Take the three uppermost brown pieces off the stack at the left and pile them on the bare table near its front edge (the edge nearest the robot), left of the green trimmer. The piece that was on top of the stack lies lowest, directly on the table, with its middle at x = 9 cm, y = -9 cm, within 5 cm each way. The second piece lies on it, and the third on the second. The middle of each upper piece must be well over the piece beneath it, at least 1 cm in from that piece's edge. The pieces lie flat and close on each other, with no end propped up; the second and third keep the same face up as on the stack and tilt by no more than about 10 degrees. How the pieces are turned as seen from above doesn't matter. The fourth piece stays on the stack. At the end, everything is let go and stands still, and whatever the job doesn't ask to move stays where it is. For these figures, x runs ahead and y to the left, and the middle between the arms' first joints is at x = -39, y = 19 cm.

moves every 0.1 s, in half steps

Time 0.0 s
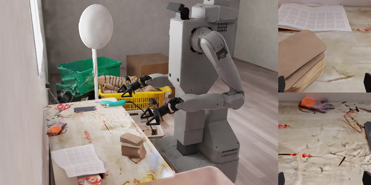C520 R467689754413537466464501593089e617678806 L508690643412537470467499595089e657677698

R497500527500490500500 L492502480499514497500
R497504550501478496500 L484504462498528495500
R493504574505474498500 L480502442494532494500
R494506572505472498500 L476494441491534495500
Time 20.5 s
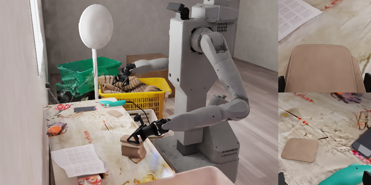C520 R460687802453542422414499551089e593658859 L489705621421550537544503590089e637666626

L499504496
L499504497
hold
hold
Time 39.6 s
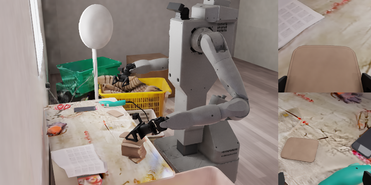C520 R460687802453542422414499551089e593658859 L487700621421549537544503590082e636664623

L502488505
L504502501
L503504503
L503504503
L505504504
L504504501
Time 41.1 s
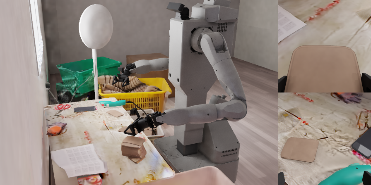C520 R460687802453542422414499551089e593658859 L484701639423550539546503589082e634668627

L477494570499504502490
L478494573
L476492572501504503490
L475492572501504503490
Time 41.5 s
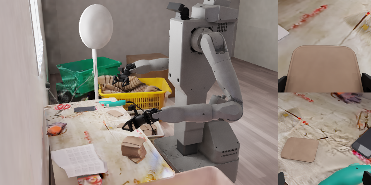C520 R460687802453542422414499551089e593658859 L481702653424551541549502587082e631671632

L476494572499506502490
L476494572
L475494570501504503490
L475494572501504503490
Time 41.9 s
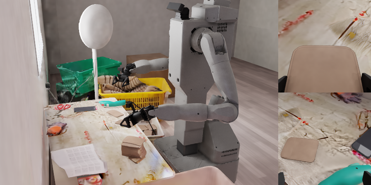C520 R460687802453542422414499551089e593658859 L478703668426551544551502586082e627675637

L476496572499504502490
L475496570499504502490
L475496572501506503490
L475498570
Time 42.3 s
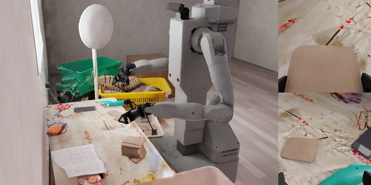C520 R460687802453542422414499551089e593658859 L474704683427550546555502584082e622678643

L476500568499504502490e470520542
L477502570
L476502574501504503490
L476502574501504503490
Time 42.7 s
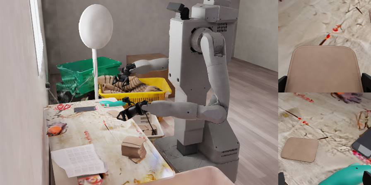C520 R460687802453542422414499551089e593658859 L471706697428550548557502582082e617682650

L474504567499504502490
L474504567
L475504570499504502490
L477506570
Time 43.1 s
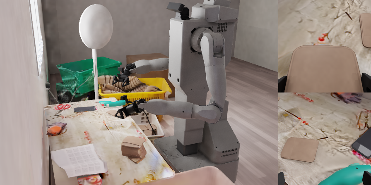C520 R460687802453542422414499551089e593658859 L468708711430550550559503581082e612684657

L475506570502504501490
L474506567
L475508570499504502490
L475508572
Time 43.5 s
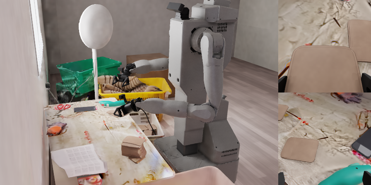C520 R460687802453542422414499551089e593658859 L465711725431551552561502579082e606686665

L475510570499504502490
L473508569
L475510570501504503490
L475512570
